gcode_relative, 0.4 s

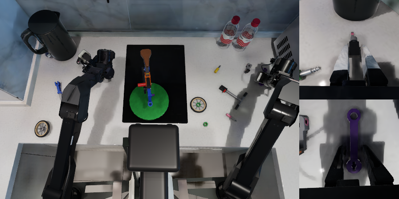R 473 -592 8, 45 -23 -86, -42 -91 2, 29. L 582 299 46, 53 70 -47, 80 -60 1, 15. Camera 74 -20 929, 32 0 -95, -4 -100 -1

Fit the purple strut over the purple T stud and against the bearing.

T1 G91 G1 X0.5 Y-1.1 Z0.6 A0.1 B-0.5 C-0.3 S0.0
T2 G91 G1 X0.0 Y0.0 Z0.0 A0.0 B0.0 C0.0 S0.0
